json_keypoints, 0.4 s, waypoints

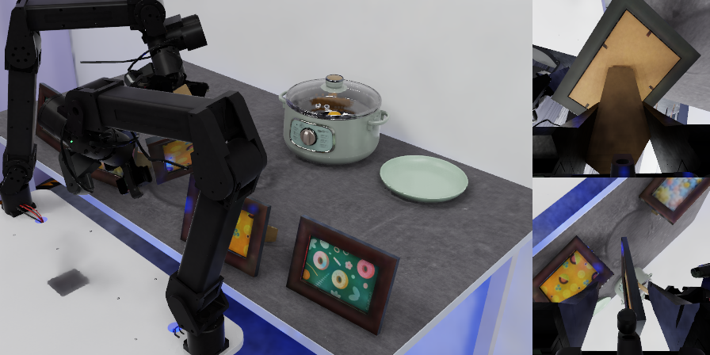R 91 -45 217, 71 32 -62, 24 73 64, 61. L 221 -16 244, -29 -69 -66, 94 -7 -34, 52. Camera -496 -897 772, 63 59 -50, 68 -73 1
{"right": {"points": [5.3, -82.7, 291.7, 81.3, -74.2, 190.8, 100.6, -15.2, 242.7]}, "left": {"points": [255.4, 67.5, 323.4, 254.6, -18.2, 232.1, 187.4, -13.4, 256.3]}}

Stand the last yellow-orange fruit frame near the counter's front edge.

{"right": {"points": [5.3, -82.6, 302.2, 77.1, -65.8, 199.1, 98.9, -10.8, 255.7]}, "left": {"points": [245.0, 53.9, 329.6, 227.3, -26.1, 240.5, 198.7, -29.2, 254.7]}}
